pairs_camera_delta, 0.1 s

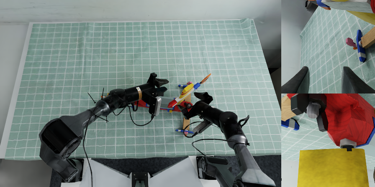R 214 36 849, -42 -31 85, -81 56 -19, 93. L 105 -35 818, 84 -25 48, -10 81 58, 31. Camera 928, 0 -36 -93

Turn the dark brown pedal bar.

R: position x=+13 y=+23 z=-25 rotation rx=-0.8 ry=-0.6 rz=-0.4 grip=+1 | L: position x=-23 y=-26 z=-3 rotation rx=-2.5 ry=-2.3 rz=-8.8 grip=-3
